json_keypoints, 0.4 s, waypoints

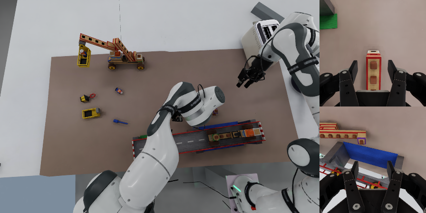R 589 -322 199, -50 30 -81, 2 -93 -36, 56. L 484 70 108, 0 50 -87, 100 1 0, 57. Camera 324 140 934, 23 -2 -97, -5 -100 1
{"right": {"points": [648.5, -358.1, 296.2, 587.8, -286.5, 212.3, 589.3, -357.3, 185.1]}, "left": {"points": [484.4, 10.0, 211.8, 522.9, 70.2, 108.0, 446.0, 69.7, 107.7]}}

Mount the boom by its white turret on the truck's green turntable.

{"right": {"points": [648.5, -358.0, 296.2, 588.0, -286.1, 212.4, 589.3, -357.5, 185.1]}, "left": {"points": [484.9, 10.7, 174.1, 524.3, 70.2, 70.1, 446.9, 70.1, 69.6]}}
